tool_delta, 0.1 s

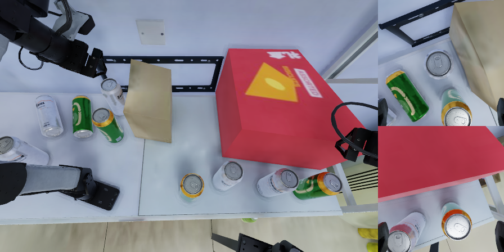R 422 392 143, 14 89 43, 95 1 -32, 98. L -250 389 371, 14 89 43, 94 1 -33, 98. Camera 693, 5 89 45, 100 -6 0

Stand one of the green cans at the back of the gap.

R496490500499502498494 L489500499498503502494
